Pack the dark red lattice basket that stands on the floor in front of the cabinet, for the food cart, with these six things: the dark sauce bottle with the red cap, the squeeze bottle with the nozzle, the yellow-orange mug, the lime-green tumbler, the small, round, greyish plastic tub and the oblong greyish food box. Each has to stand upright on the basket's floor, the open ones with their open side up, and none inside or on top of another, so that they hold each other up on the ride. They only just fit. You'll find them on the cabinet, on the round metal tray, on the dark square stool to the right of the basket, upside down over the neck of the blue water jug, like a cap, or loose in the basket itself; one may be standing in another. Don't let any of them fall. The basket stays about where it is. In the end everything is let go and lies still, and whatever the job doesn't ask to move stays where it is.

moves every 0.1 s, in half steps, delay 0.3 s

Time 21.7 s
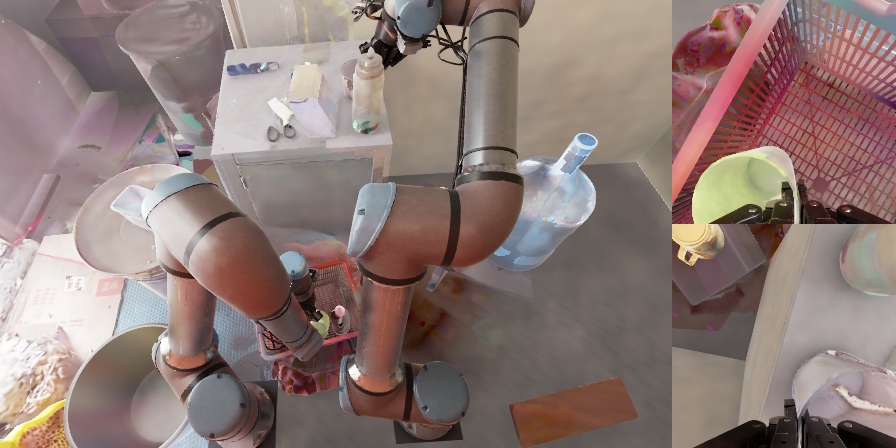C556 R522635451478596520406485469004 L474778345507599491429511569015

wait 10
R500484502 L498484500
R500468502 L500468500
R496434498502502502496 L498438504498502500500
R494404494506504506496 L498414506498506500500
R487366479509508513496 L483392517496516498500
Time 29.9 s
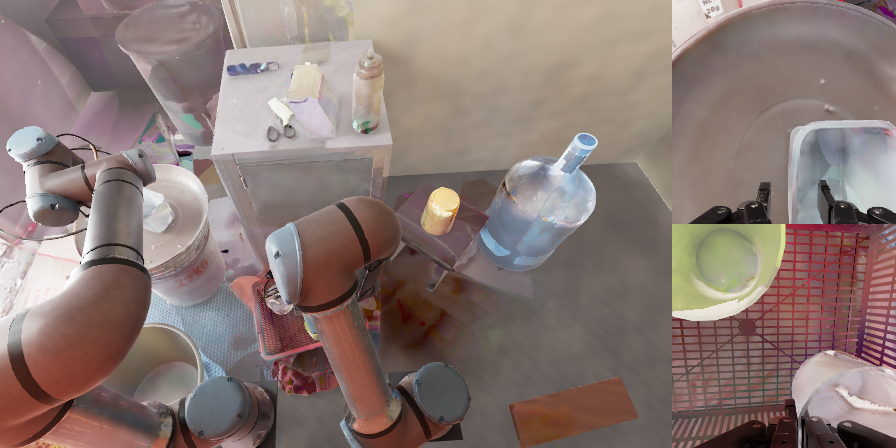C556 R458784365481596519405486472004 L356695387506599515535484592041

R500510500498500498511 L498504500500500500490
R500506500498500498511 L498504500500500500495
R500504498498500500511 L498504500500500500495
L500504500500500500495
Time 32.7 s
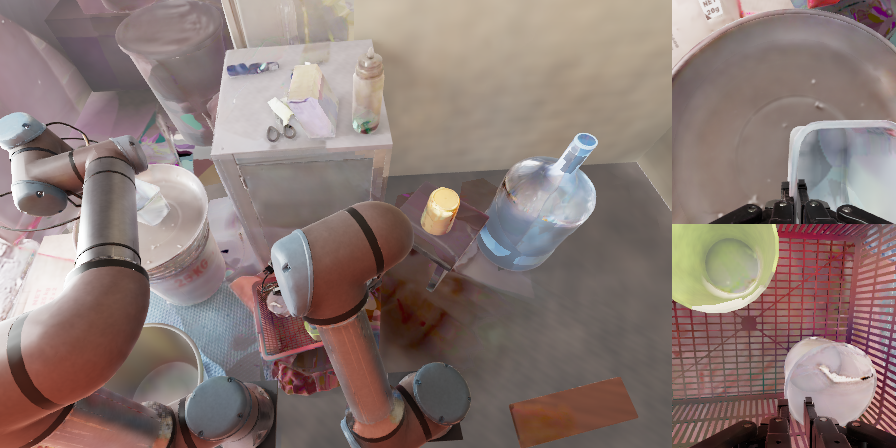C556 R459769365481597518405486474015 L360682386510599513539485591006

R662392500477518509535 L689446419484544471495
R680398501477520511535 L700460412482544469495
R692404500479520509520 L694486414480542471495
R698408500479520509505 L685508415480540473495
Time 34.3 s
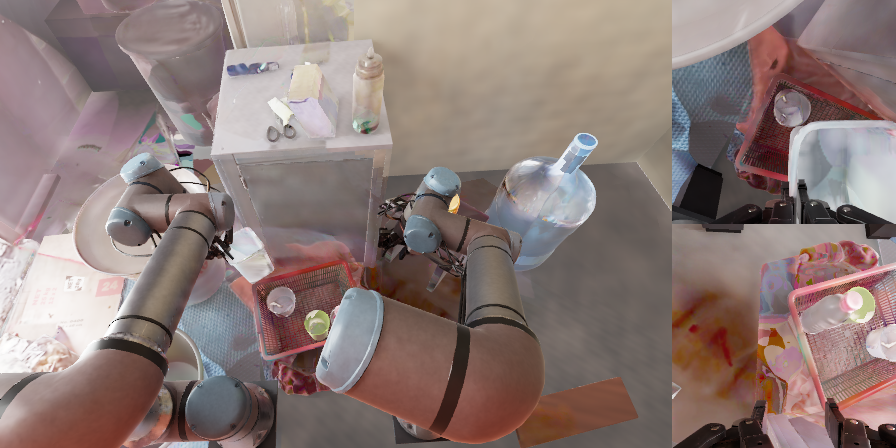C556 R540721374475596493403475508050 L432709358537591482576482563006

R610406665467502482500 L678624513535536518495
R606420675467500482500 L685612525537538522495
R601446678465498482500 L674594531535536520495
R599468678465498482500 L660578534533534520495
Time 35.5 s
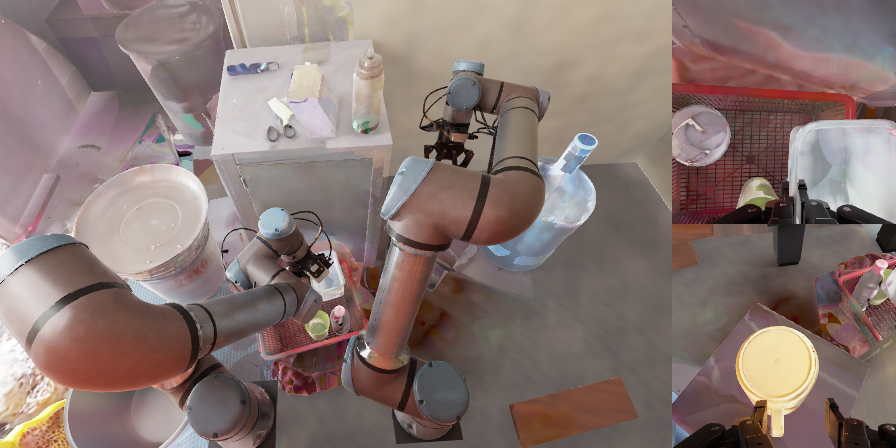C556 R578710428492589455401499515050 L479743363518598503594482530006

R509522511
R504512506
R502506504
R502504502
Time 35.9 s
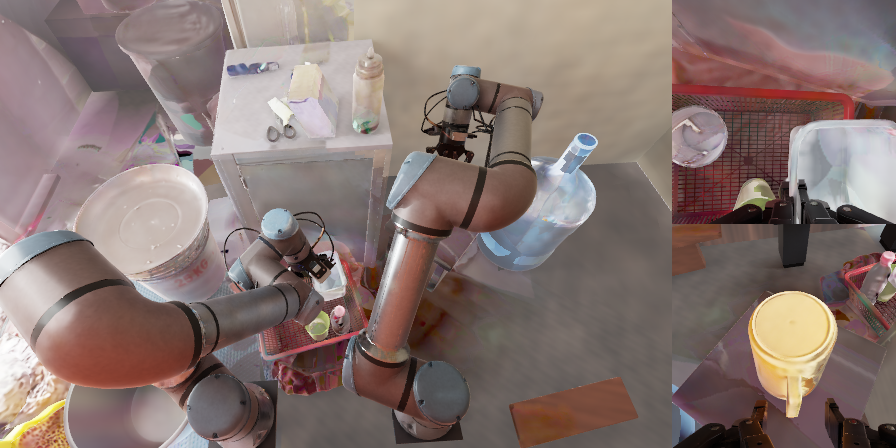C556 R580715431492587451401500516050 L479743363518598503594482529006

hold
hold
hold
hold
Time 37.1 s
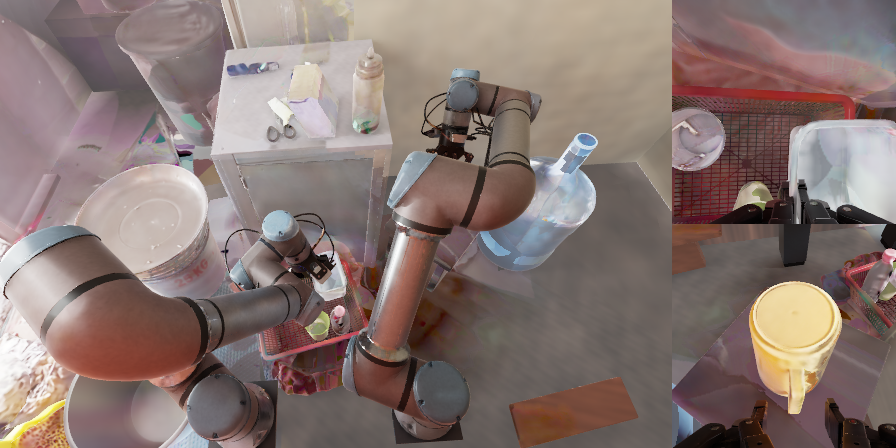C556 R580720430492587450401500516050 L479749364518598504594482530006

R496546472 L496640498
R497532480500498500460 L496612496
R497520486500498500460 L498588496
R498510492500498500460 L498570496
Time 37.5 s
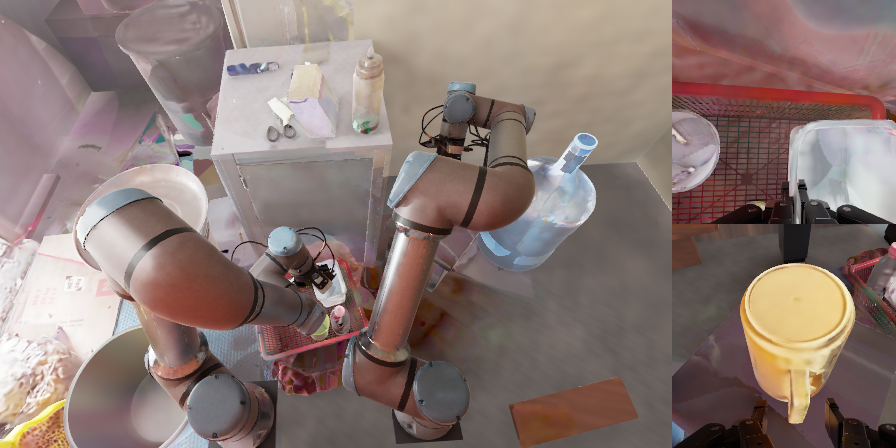C556 R580727427492586450401500516050 L479766364517598505593482531006

R498504496 L498560496
R498500498500500500466 L498542498
R500498498500500500481 L500528498
R500498498500500500485 L500516498500500500514
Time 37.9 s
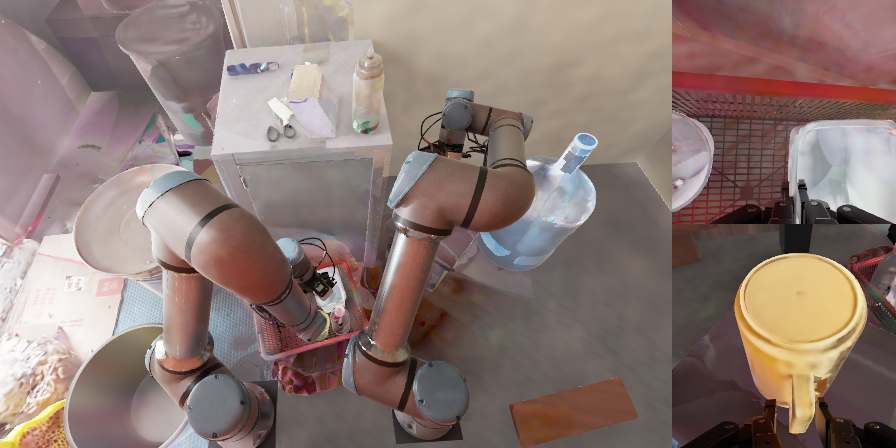C556 R580730426492586450401500515017 L479776364517598505593482531006

R500498498500500500485 L500510500500500500511
R500498500500500500485 L500506500500500500511
L500504500500500500511
hold
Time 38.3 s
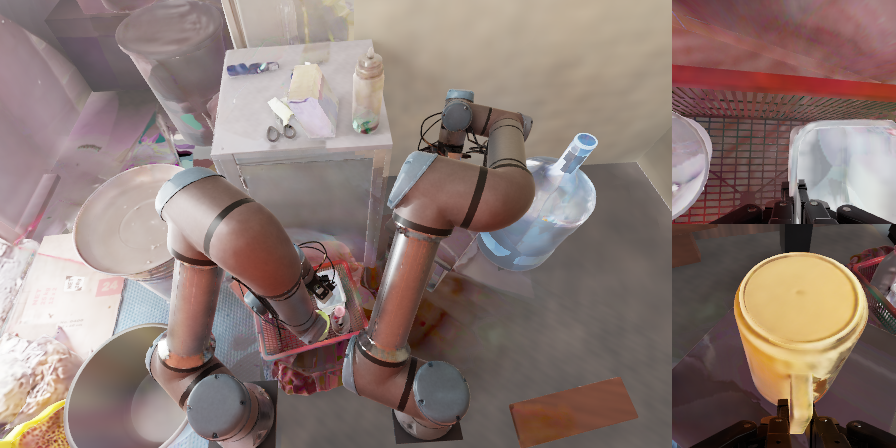C556 R580729426492586450401500515015 L479779364517598505593482531006

hold
hold
hold
hold
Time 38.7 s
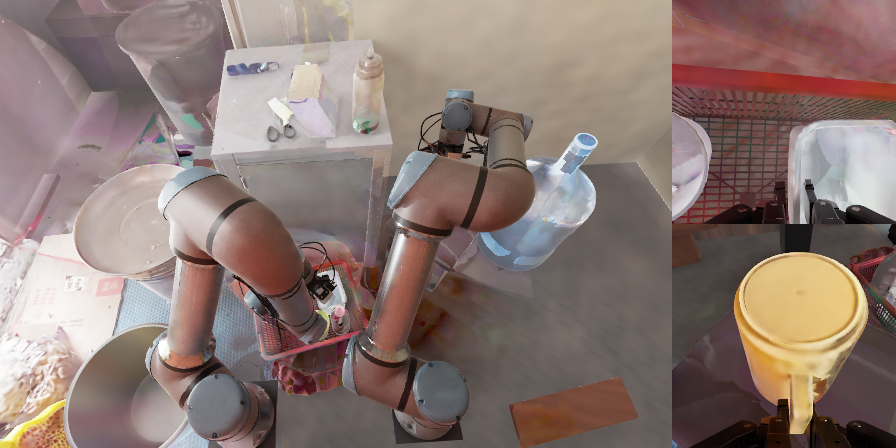C556 R580729426492586450401500515015 L479779364517598505593482531017

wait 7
R500486498 L500484500
R500472498 L500468500
R496450498500500504490 L500440500
R496428496500502508490 L500416498
R485416485499504522490 L506402500499492488500
R474410472496504536490 L512396501495484476500
R453400449493506554490 L528380504494474460500
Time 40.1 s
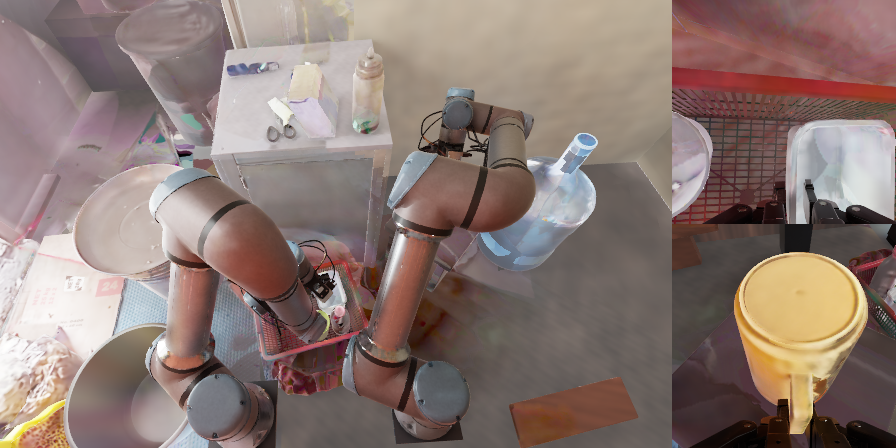C556 R579726425491586449401499515015 L479775364517598505593482531017

R434392430490508566490 L542364509493466447500
R417382409489510575490 L557340514492460435523
R404374396487512583490 L571322516490456429523
R397370388487512587490 L579306521489456425523
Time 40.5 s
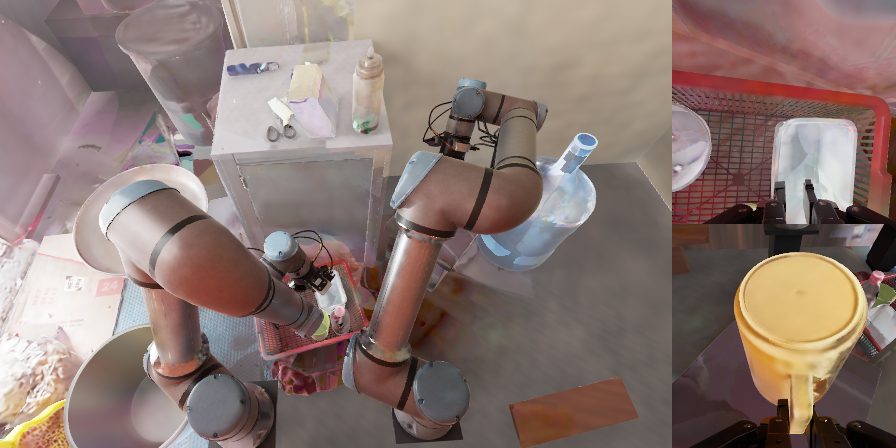C556 R576716421477582447403483517015 L481761365528596506588472538017

R391368381485514589490 L583298523487456423523
R389366379484514591490 L585292527487456423509
R387366377484514591490 L585288527485458423500
R391368381485514587490 L583288527485460423500
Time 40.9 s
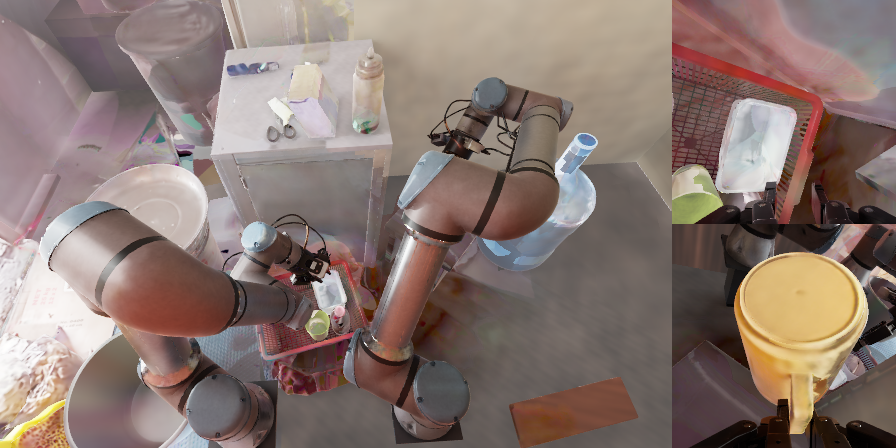C556 R564701409448565445415452523015 L490740367553584509568451554040

R395372383485514585490 L582286529483462425500
R406384398487512575490 L578286529483462425500
R417396409488510567490 L576286529481464425500
R434418430491508554490 L574290529480466427500
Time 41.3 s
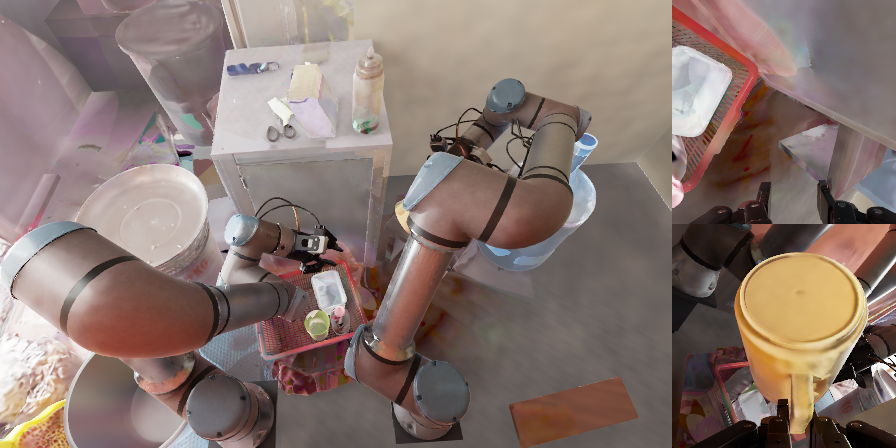C556 R549684392424534445443425532015 L501712371577561518535436569040

R449436445493508542490 L573294526482468429500
R466456464496506528490 L563314524484474435500
R479472477497504518490 L555334521486476441500
R489484487499502510490 L543368517489482453500
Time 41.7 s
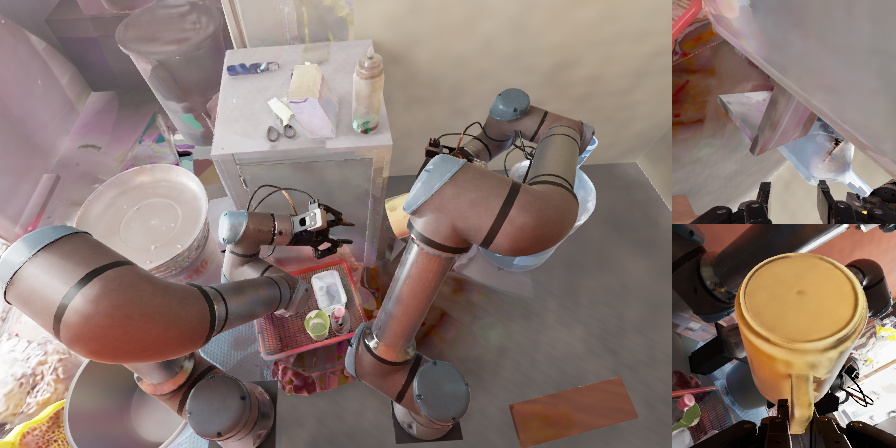C556 R541674383416512446464415538015 L511687375589538527504436577040

R494490492 L533400514490486463500
R496494496 L521436509493492476500
R498496496 L514462507495496486500
L508480504496498492500
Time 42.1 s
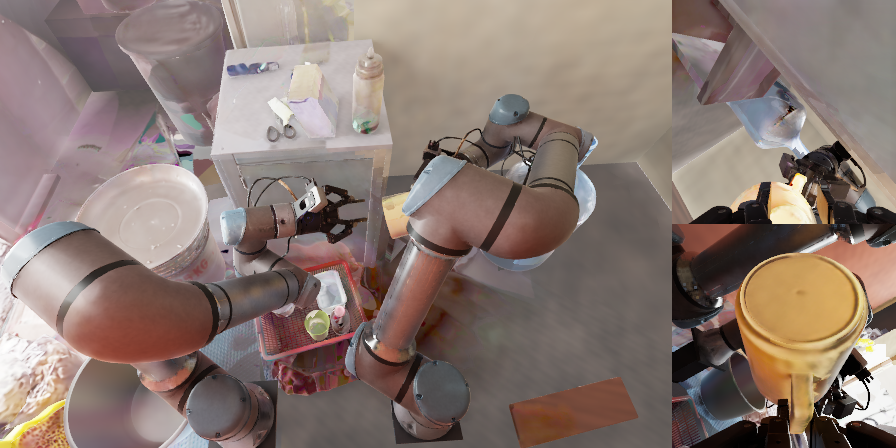C556 R539672381415506447469413539015 L516669377592520533484441579040

L504492502
hold
hold
hold
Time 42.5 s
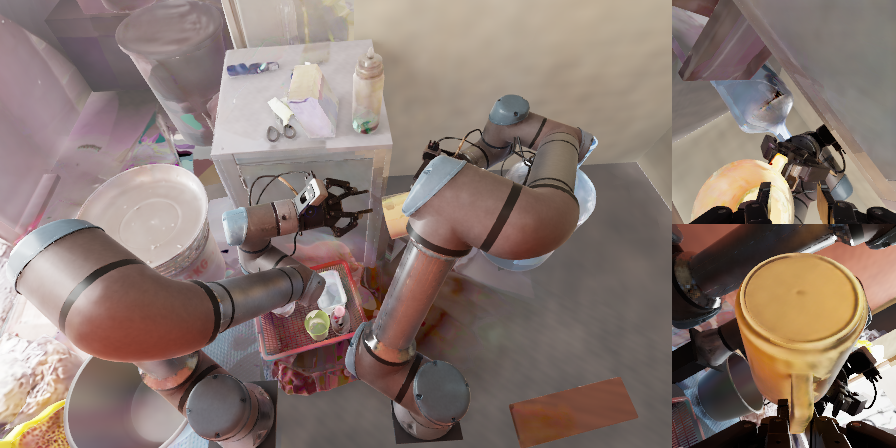C556 R539671381415506448470413539015 L517666377593516534481443580040

hold
hold
hold
hold
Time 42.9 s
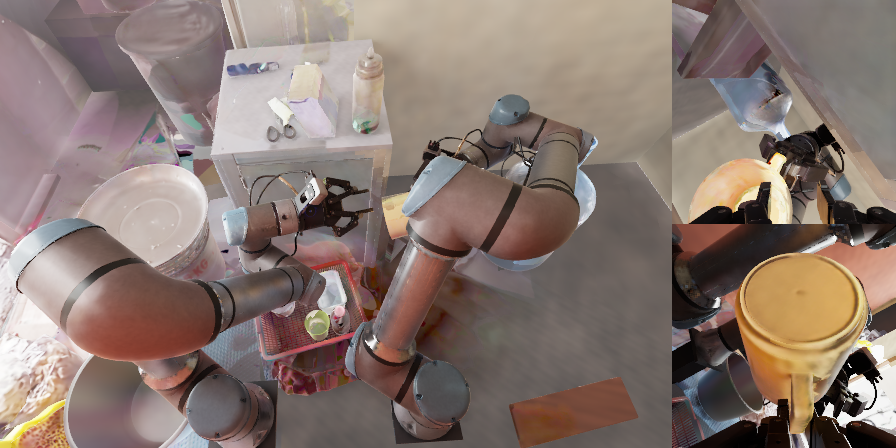C556 R539671381415506448470413539015 L517666378593516534480443580040

L510498501502500504500
L520496501502500506500
L540490500504502506500
L556484501504502506500
L564482502
L564482502
L560482502
L554484501
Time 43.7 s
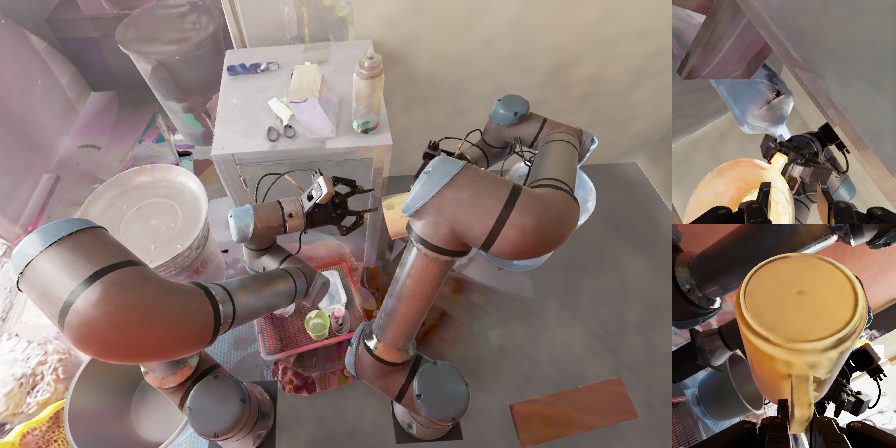C556 R539671381415506448470413539015 L522665378592518534482442580040

L538488500500500500460
L526492500500500500460
L514496499500500500460
L506498500
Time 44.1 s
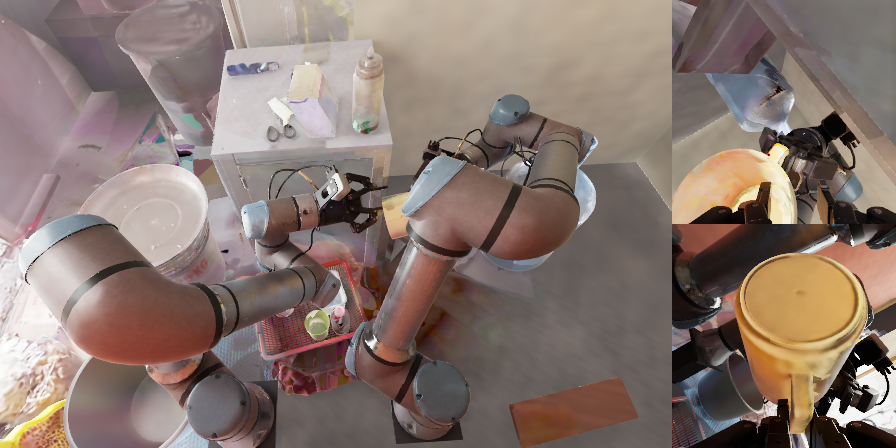C556 R539671381415506448470413539015 L530663378592518533483441579040

L502500500500500500475
L500500502500500500491
L500498502500498500493
L500498502500498500493
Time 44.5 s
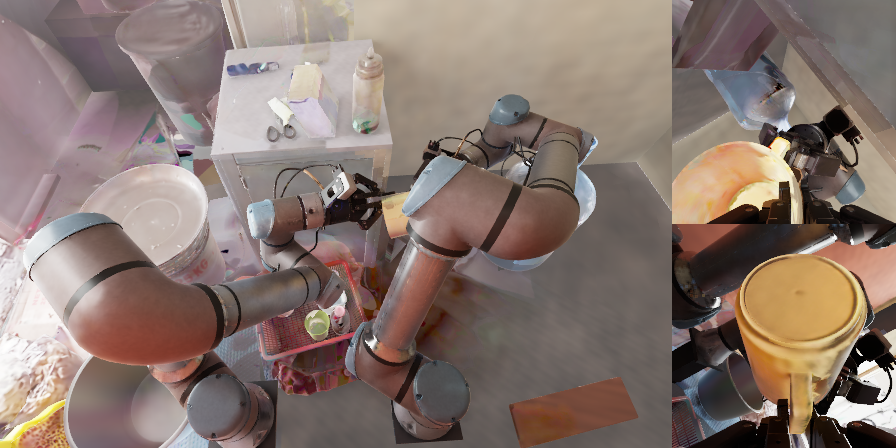C556 R539671381415506448470413539015 L531663378593519533483442579007

L500498502500498500493
hold
hold
hold
hold
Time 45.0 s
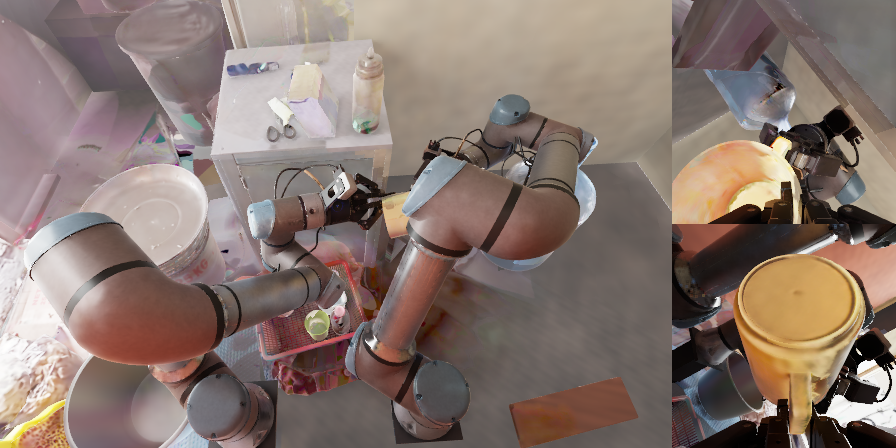C556 R539671381415506448470413539015 L531663378592519533483442579007

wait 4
R498500498500500500530
R498500498500500500530
R498500498500500500530
R498500498500500500530
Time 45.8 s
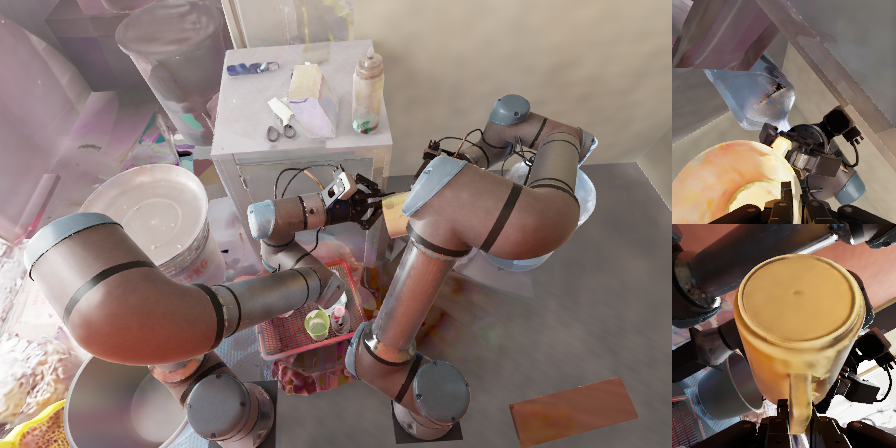C556 R539671381415506448470413539015 L531663378592519533483442579007

R498500498500500500520
hold
hold
hold
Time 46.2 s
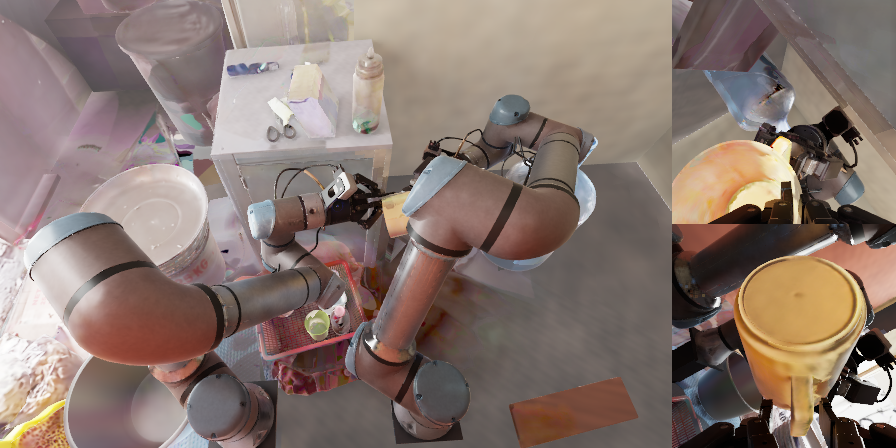C556 R539671381415506448470413539045 L531663378592519534483442579007

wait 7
R513498509
R527498518
R554496535 L494510500494498504494
R579496549 L486518499488496505494
R589494555500500498500 L472536496477490511494
R593492558502498496500 L458552493467484514494
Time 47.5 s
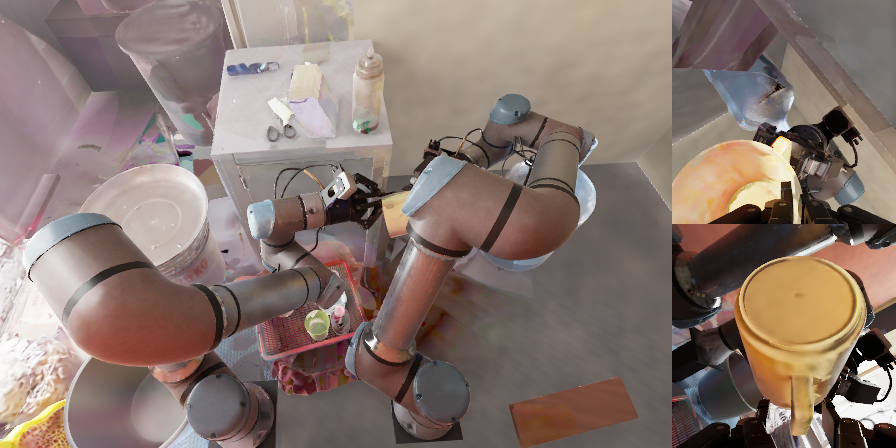C556 R541671382415507448470413538045 L531663378592519534483442580007

R573484551511498487500 L438574490453476521494
R554474541521498479500 L425592487442470527494
R524448536534498466500 L413608485432466530494
R500424532543496459500 L405618482428462532494
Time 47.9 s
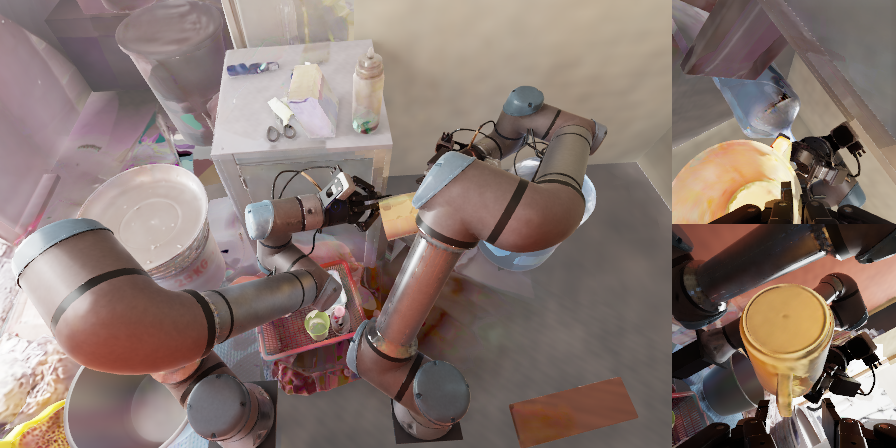C556 R551669389415509448468413537045 L527668377589529536481452585007

R472390528553496449540 L399622478426460534494
R452366527560494442540 L397626476424458535494
R434346524564494438540 L395626474424456535494
R422332523566496436540 L394624471424456537494
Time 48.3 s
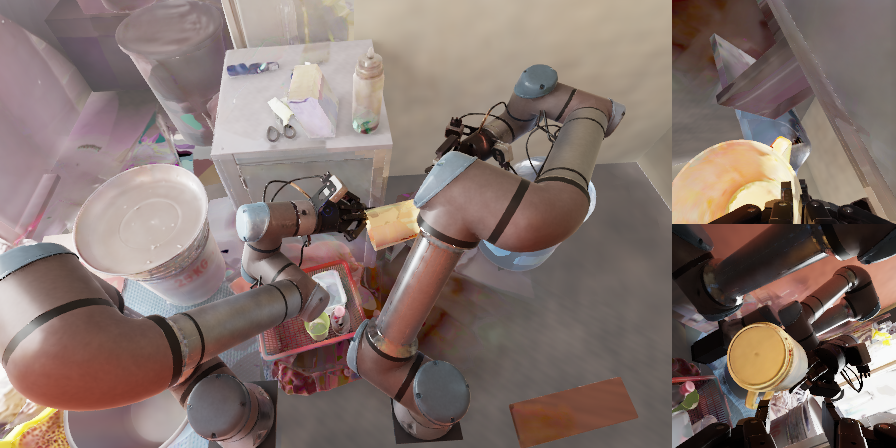C556 R553664393418527449456414525045 L518680376580547537474472592007

R414324523568496436528 L392622467424454537494
R411318521568496436512 L390620463424454537494
R408316522570496436500 L390612459426454538494
R406314522570496436500 L389610455426454538494
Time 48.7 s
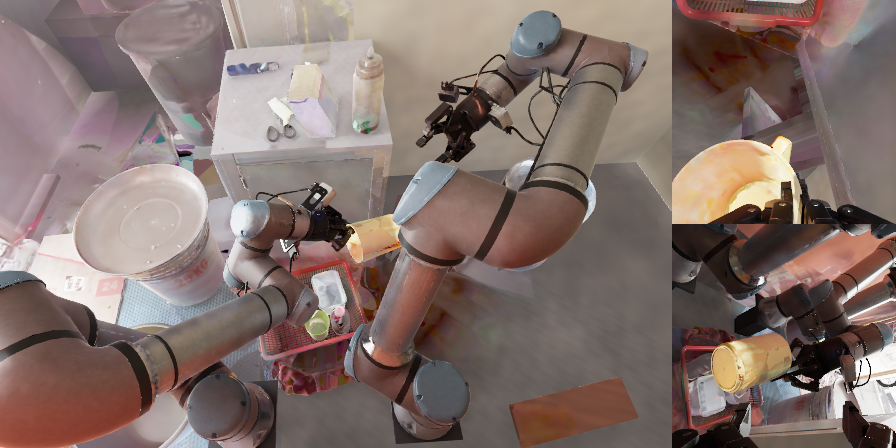C556 R544643396433563461432427499085 L504697372563572530457500591007

R406314526572496438500 L383602447428452538494
R406314530572496438500 L379598441428450538494
R409322541570498440500 L374590430429450540494
R411328549568500442500 L370586422431448542494
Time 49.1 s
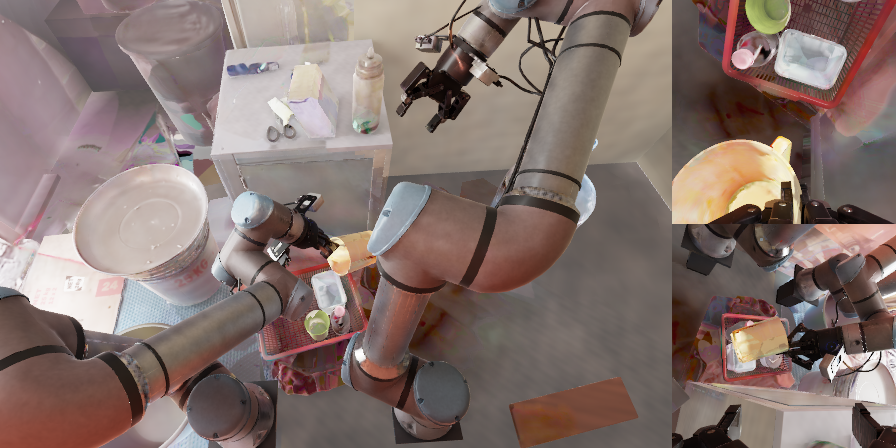C556 R533621399454587481415451480088 L491711367545588515440518578007

R421350553561502448500 L369582416431448542494
R430368556557502455500 L365578410433446544494
R445400549544502465500 L365576406433446544494
R457422541536502472500 L366576402433446544494
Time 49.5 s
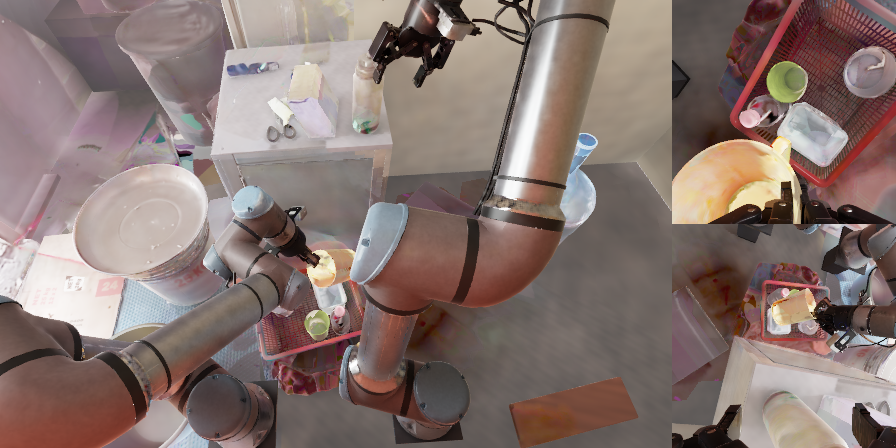C556 R524603404475597504407477470088 L477720360531595498424526559007

R472450528523502481500 L372578402435446544494
R483470519515502489500 L376580402437448544494
R491484511506500494500 L391578411443452541494
R496494506 L407576418448456537494
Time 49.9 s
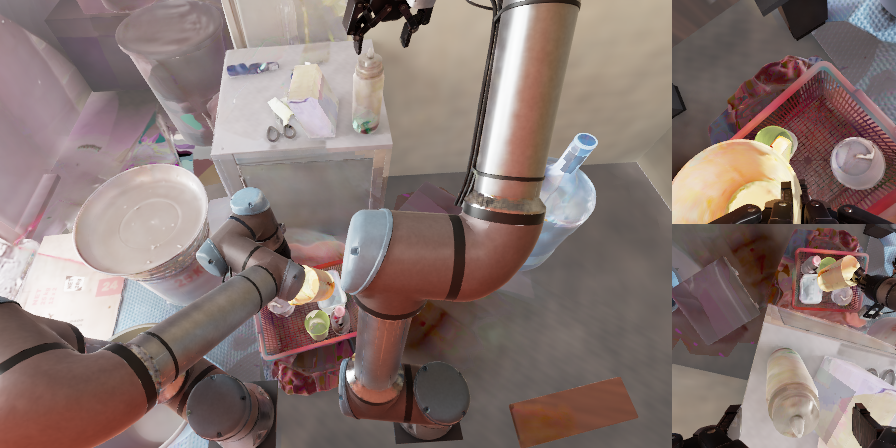C556 R517591409489597522405497468088 L461730349516596477408523533007

R498498504 L428566435458466530494
L445556449466472524494
L464538466479482517494
L479524479487490511494
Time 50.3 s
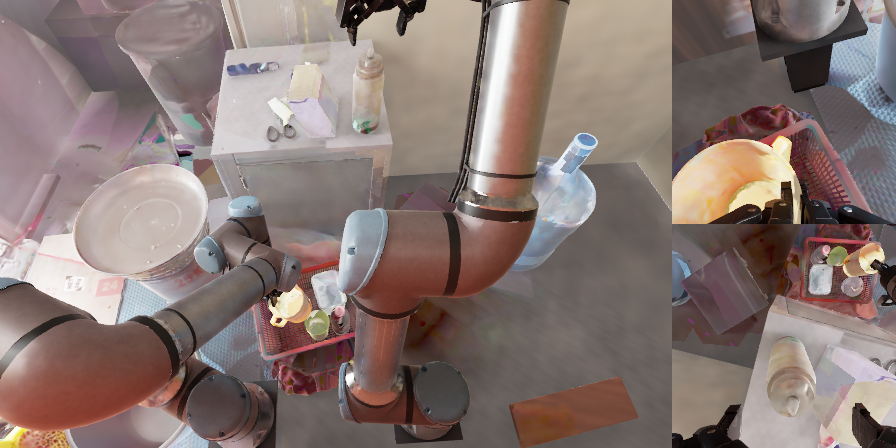C556 R516589410492597525405500468088 L448740338507589456401511508007

L489514487494494506494
L494508494
L496504496
L498502498
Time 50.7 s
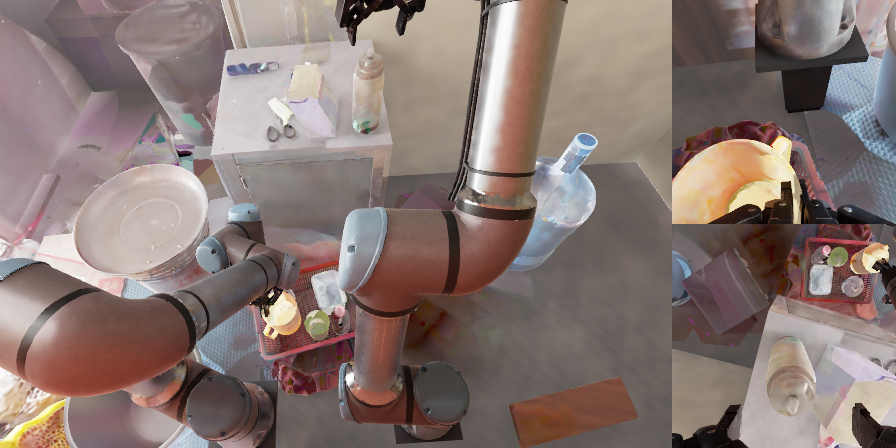C556 R516589411492597524405500468088 L445743335505586450400507502007

hold
hold
hold
hold
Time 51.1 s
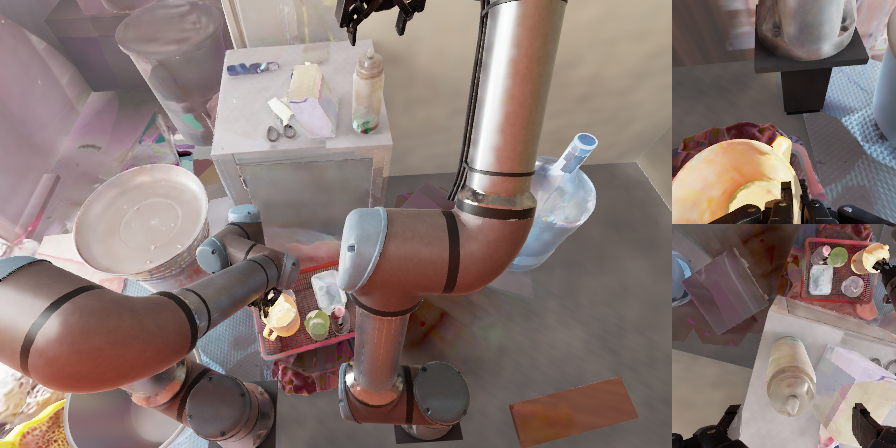C556 R516590411492597524405500468088 L444744334505586449400506501007

R502512502 L500514500
R502526506502502500500 L502526498
R499552512 L504556498
R497574516 L504582498
R497582518 L504604498
R495582518 L504620498
R493572516 L502610498
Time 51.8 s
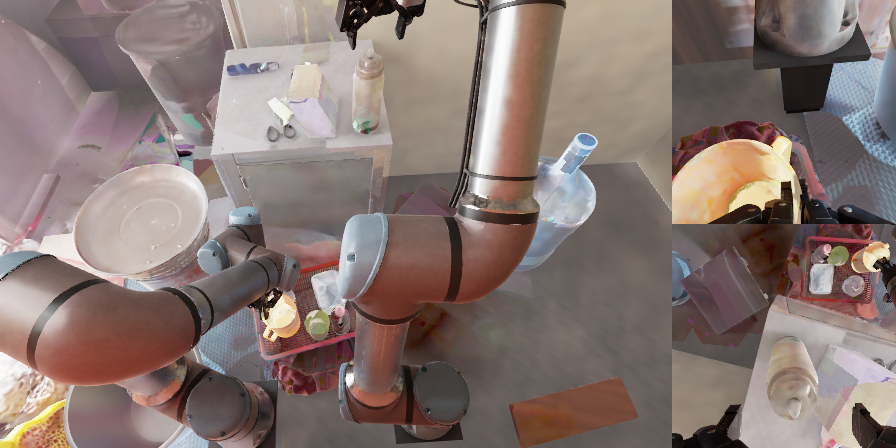C556 R516595412492597525405500469088 L445750334505586450400506501007

R493564516 L502598498
R495546510500500500460 L500578498
R498530506500500500460 L500564498
R498516504500500500460 L500552498
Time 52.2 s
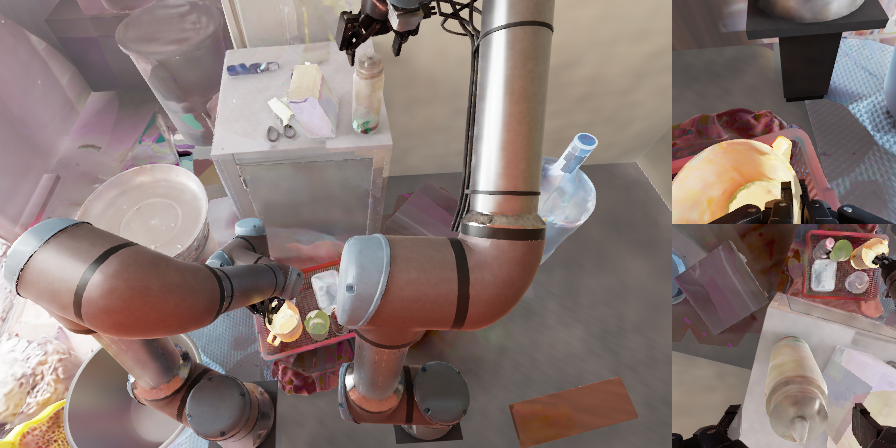C556 R516604414492596525405500469088 L445763334505586450400506501007

R498506502 L500546498
R498502500500500500460 L500534500
R498500500500500500460 L502522500
R500500500500500500460 L502512500500500502514
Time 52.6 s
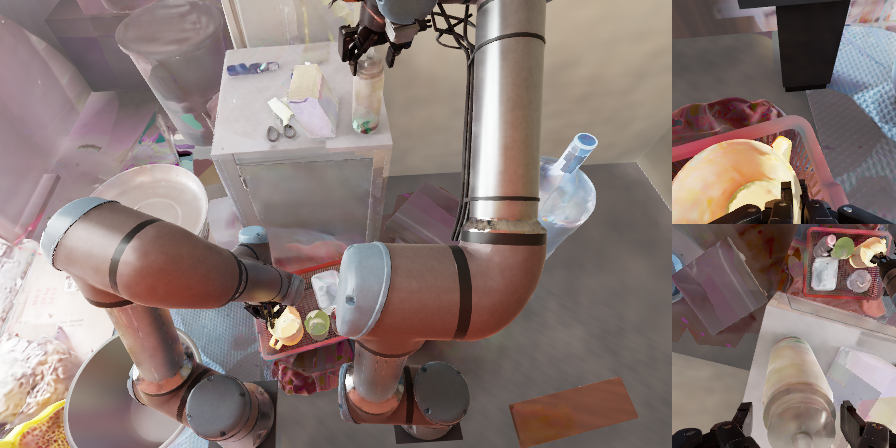C556 R515607415492596525405500469059 L445770334505586449400506501007

R500500498500500500460 L502506500500500502511
L502502500500500502511
L500502500500502500511
hold
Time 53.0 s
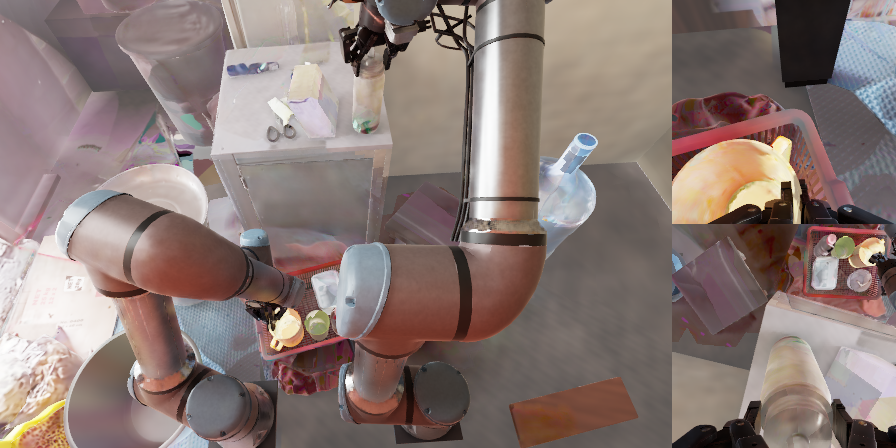C556 R515607415492596525405500469059 L445772334505586450400506501007

hold
hold
hold
hold
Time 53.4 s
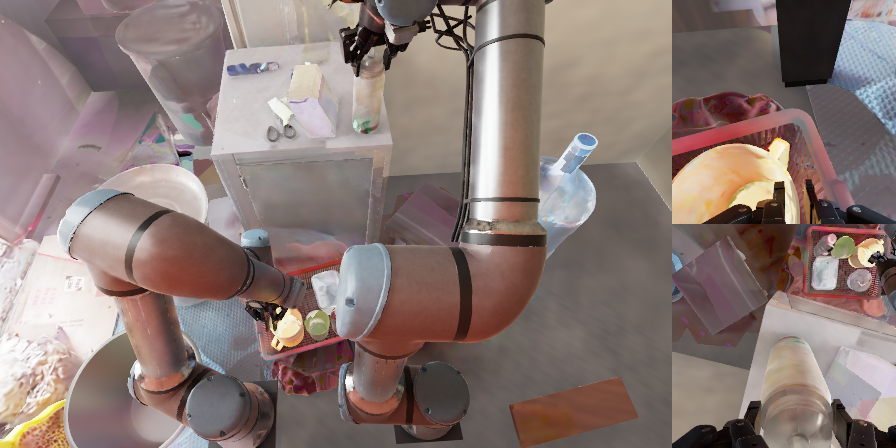C556 R515607415492596525405500469059 L445772334504586449400506501018

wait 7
R500484500 L500484500
R500470500 L502468500
R498448496500496500490 L500436498
R496430492500492500490 L500408498500498498500
R490434467496482502490 L485392479498496492500
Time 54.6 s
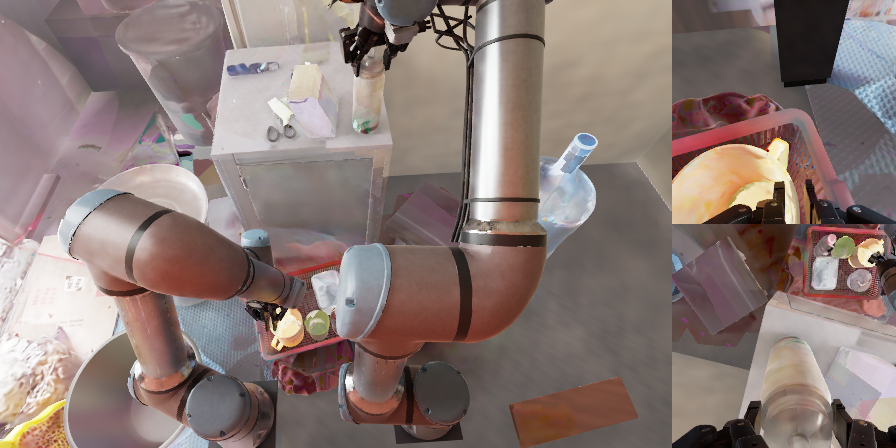C556 R515606415492596525405500469059 L445771334504586449400506501018

R483442445494472502490 L472384462495494486500
R471468410488462501490 L450374435491490479540
R461490381484454501490 L431366412490488473540
R452526367482450501490 L426368401490488473540
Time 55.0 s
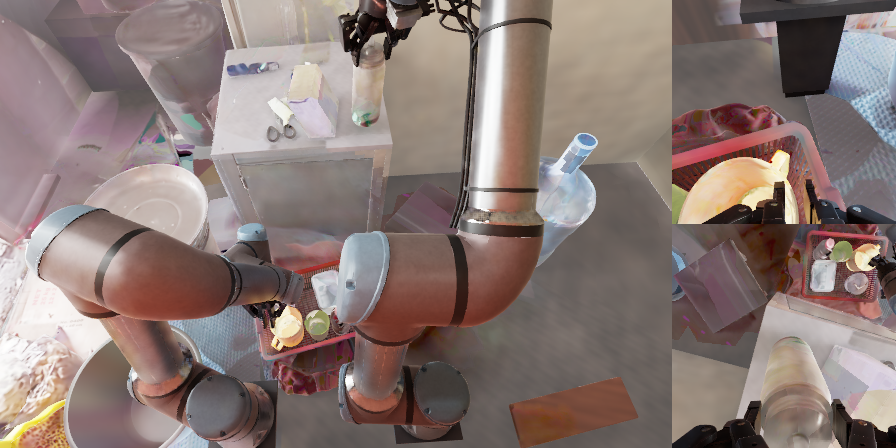C556 R514599412490597524407499464059 L444761332506586449400507500018

R442552358480446503490 L426374397490488473540
R436596368480446503490 L439396412491490477540
R431628376480446503490 L450418427493492482540
R430656392482446501490 L467446452495494488530
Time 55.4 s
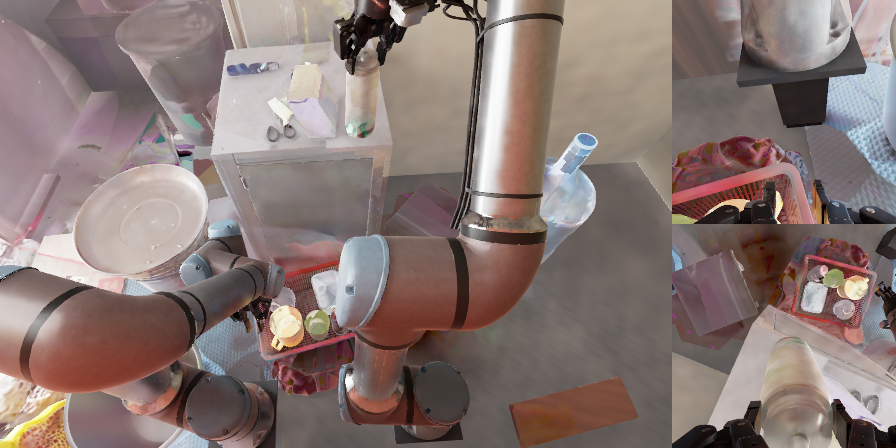C556 R509599399486598515415496447059 L436745323517582446402517495048

R430676404484446501490 L480466471498496492530
R429690416486448501490 L491482485498498496518
R431698424486450503490 L496490494
R432702432488452503490 L498494498
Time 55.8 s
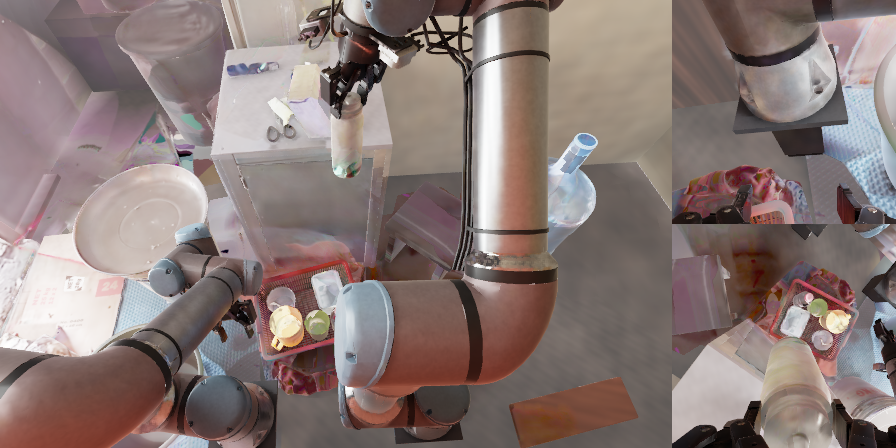C556 R500617383483599502431490428059 L430736314525579444403524491087

R432704438488452503490
R433706446488452503490
R433708450488452503490
R435710456492452504490
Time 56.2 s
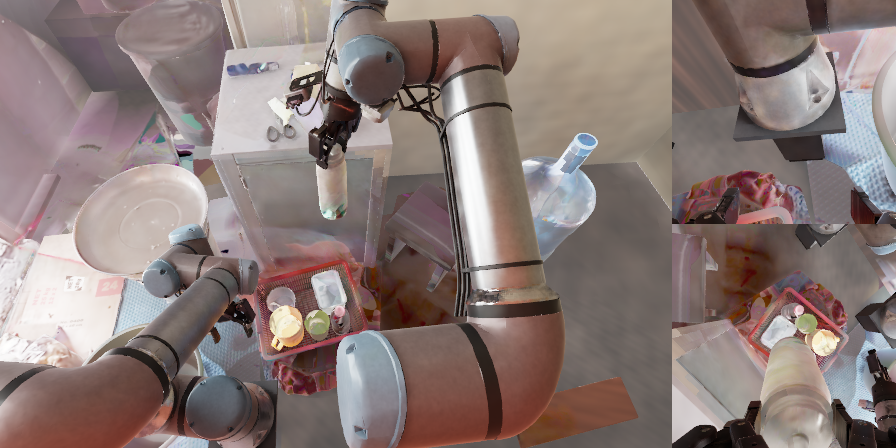C556 R493639376483598494445485418059 L430735314526579444404525491088

R436710460494452506490
R438712462500450506490
R440714464504450508490
R442714464509450509490
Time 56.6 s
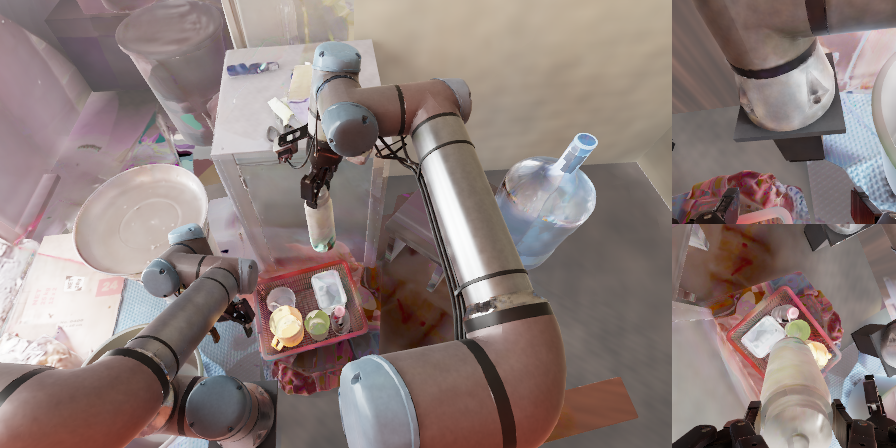C556 R484667370484598485465480408059 L430734314526579444404525491088

R442714462515450509490
R445710457519452511490
R447708451523452511490
R453686447525456512490
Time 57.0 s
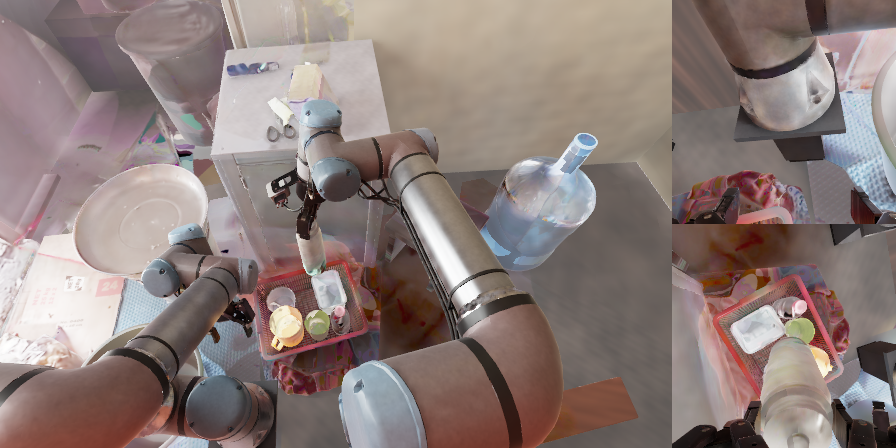C556 R476693365483597485485483403059 L430734314526579444404525491088

R461666446527460512490
R471628452523468509490
R478598459521476509490
R486564471514484505490
